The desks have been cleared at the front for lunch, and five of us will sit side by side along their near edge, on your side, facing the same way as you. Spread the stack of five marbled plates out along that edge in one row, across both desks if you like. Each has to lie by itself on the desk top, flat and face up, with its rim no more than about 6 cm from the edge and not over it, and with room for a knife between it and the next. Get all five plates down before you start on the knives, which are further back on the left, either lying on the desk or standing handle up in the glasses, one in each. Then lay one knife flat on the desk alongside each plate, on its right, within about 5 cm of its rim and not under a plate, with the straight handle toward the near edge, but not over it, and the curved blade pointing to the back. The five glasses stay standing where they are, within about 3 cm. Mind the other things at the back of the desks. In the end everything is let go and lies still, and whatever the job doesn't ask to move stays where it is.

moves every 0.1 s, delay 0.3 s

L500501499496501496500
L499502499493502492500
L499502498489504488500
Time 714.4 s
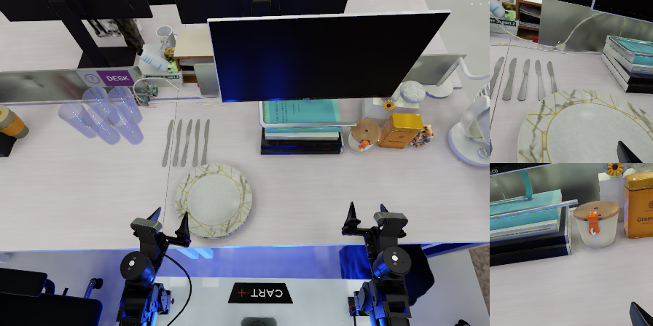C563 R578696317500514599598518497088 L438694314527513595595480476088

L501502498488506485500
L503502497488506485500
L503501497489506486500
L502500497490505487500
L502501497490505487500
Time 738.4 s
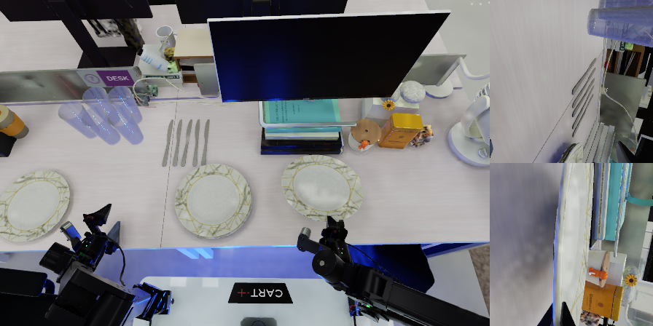C563 R552700309505542591504409542003 L388710317519537591503407537087

R539500502500517496497 L529495499503514499500
R543501503500518496497 L532495499503515499500
R539502502499516494497 L530496499503514498500
R536501502499515495497 L529495498503514497500
R538502504498516496497 L531494498503515498500
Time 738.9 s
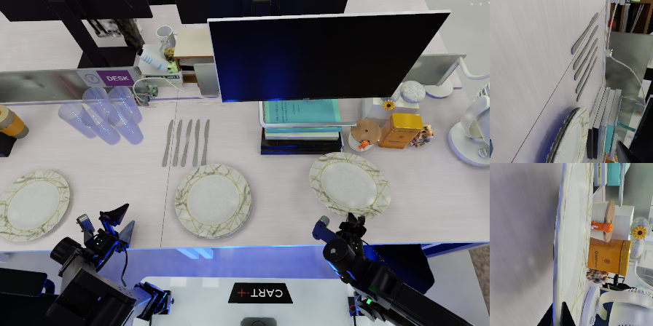C563 R568699311526542587516409539003 L401710317537536586511407534087

R536501503498515496497 L529494497503513498500
R536502503498514497497 L528494497503513497500
R538502504498515497497 L529493497503514497500
R535502504498514497497 L527493497503513497500
R532509504498514497497 L528493497502514497500
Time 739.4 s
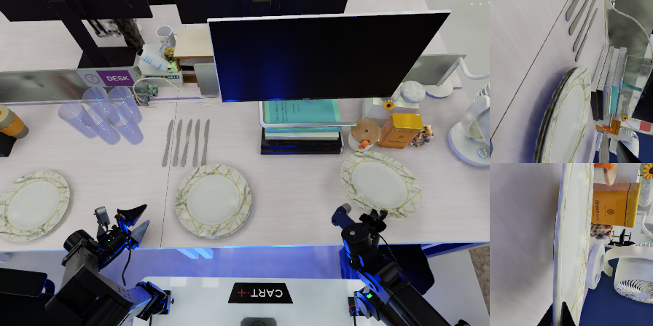C563 R585700314546543578524410536003 L414709316555535576518406530087

R531517505498513498497 L531492496502515497500
R525515503499511498497 L525493497502512497500
R514515500500506498497 L523492497502511497500
R506517499500503499497 L525492497502513497500
R504514498499502499519 L518493497501509496500
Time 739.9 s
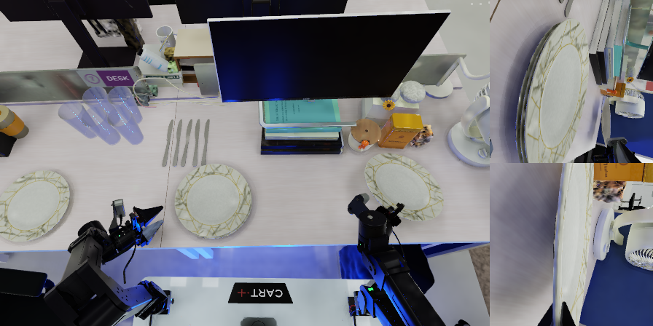C563 R600704316561545565530411533003 L427708314571534562524406523087

R505507498499502498519 L508495498501503496500
R505505498499502498536 L503496500501500496500
R504508496497502498524 L503496500501500496500
R504510495496502498535 L503496500501500497500
R504510495495502498524 L503496500500500497500
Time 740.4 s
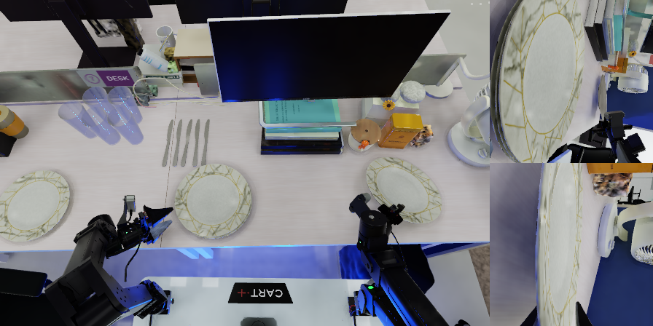C563 R602708318563543565531410529026 L434707313578533553527406519087

R504510495495502498533 L502498500
R504509495496502499522 L501498500
R502508493496502499511
R499508490496501499500
R493509484495501499500
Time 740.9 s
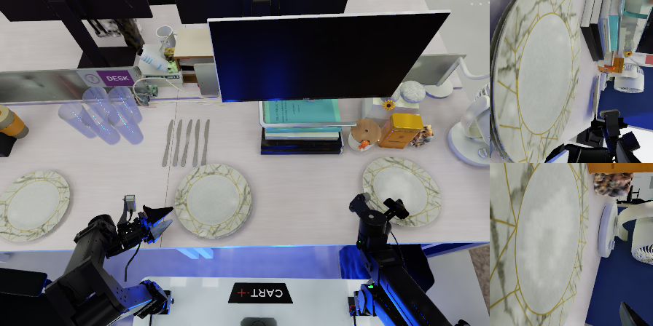C563 R602709318563542565531409529081 L434706314579531553525405518087

R489510479494502498500
R492501479494503498500
R497493481495504498500
R501495486495503498500
R503497489494503497500
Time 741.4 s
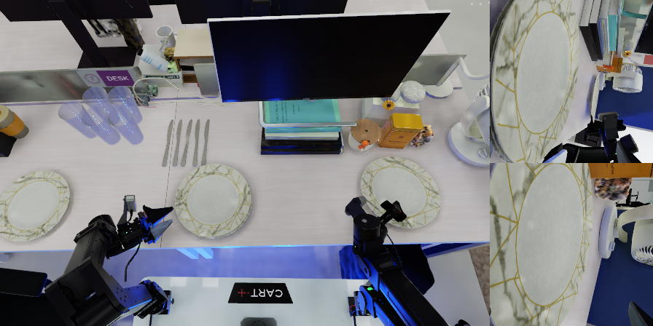C563 R598709316562542566531409528086 L434706313579530553524405518087

R504495492494502497500
R504494493494502497500
R504497493494502497500
R504499493494502497500
R504500493495502498500
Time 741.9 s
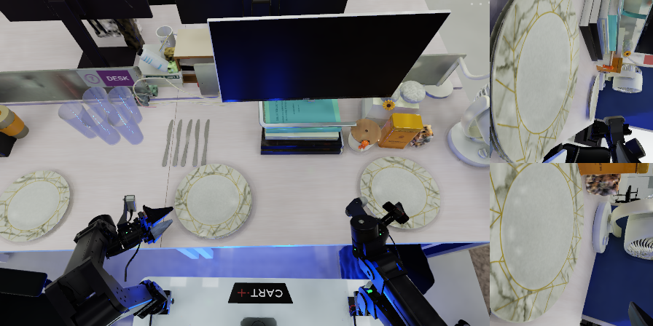C563 R596702313563542566532409527086 L434706313579530553524405518087

R504499493495502498500
R504499494495501497500
R504501494495501497500
R503505494494501497500
R503506494494501497500
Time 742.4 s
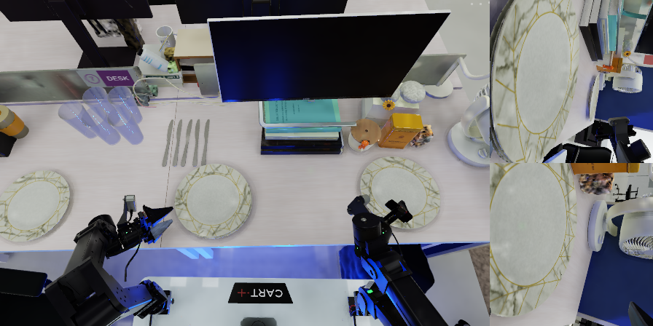C563 R597698313563542565532409527086 L434706313579530553524405518087

R503507494494502497500
R503507494494502498500
R504506494495502498500
R503504496497501498500
R502502497
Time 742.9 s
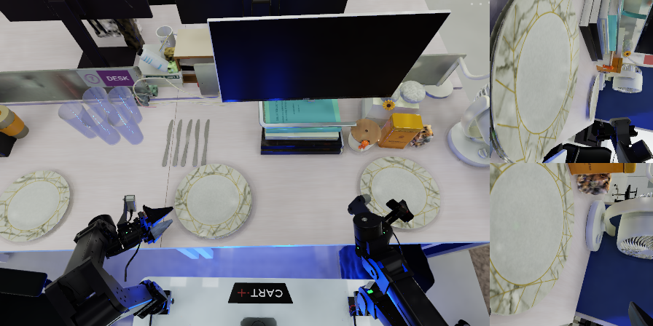C563 R597698313563542565532409528086 L434706313579530553524405518087

R501502498
R501503499
R500502499
hold
hold
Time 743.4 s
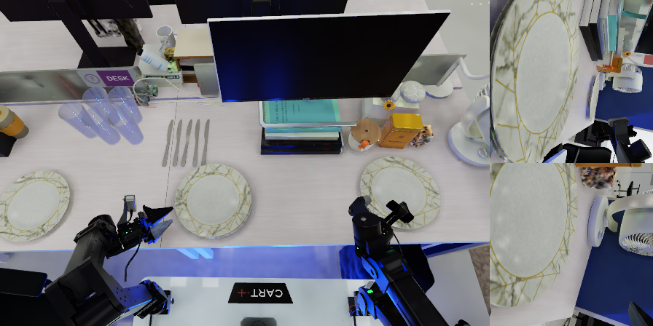C563 R597698312565543563531410530086 L434706313579530553524405518087

hold
L501506497
L502511494
L504511496
L504509501
L505506505
L506503506
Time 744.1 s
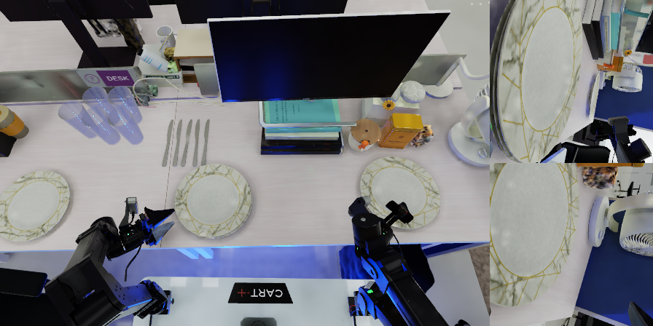C563 R597699312565543563530410531086 L435708312580530553523405520087

L506501506
L505500505
L504500504
L504500504
L502499503
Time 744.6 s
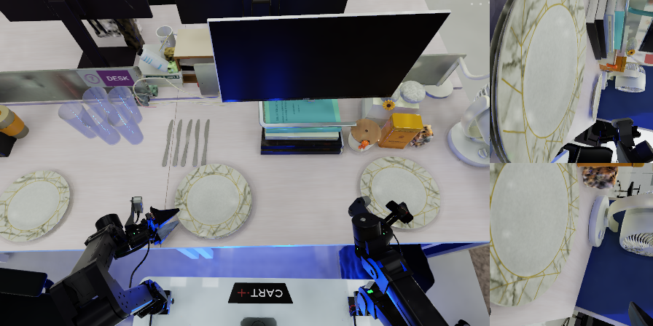C563 R597699312565543563530410531086 L438710314580530552524405519087

L501499502
hold
L500500501
L501500502
L501500502
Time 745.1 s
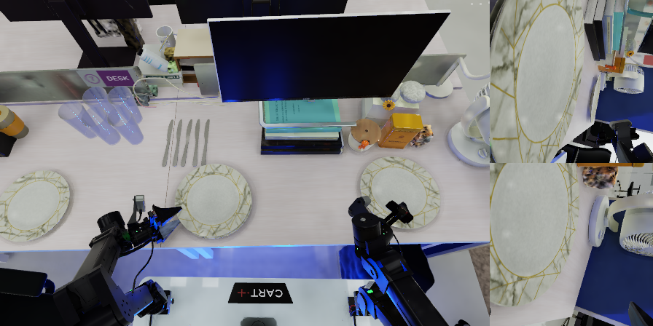C563 R597699312565543563530410531086 L440710315579530553523405519087

L501502502
L501503502
L501503502
L502502503
L503502503
